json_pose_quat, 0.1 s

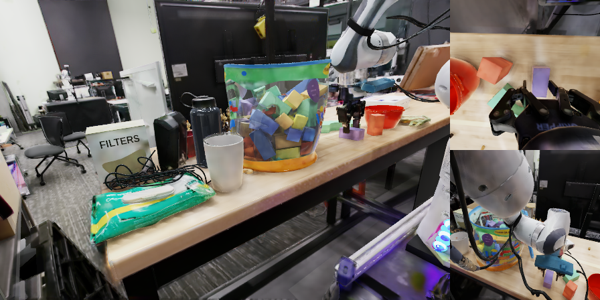R 376 -222 34, -4 -6 -100, -3 100 -6, 60. Camera -81 586 269, 83 -46 -33, -51 -86 -8
{"arm": {"position": [0.376, -0.222, 0.034], "rotation": [0.022, 0.013, -0.999, 0.029], "gripper": 0.060}}

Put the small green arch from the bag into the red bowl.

{"arm": {"position": [0.376, -0.219, 0.083], "rotation": [0.016, 0.036, -0.999, 0.018]}}
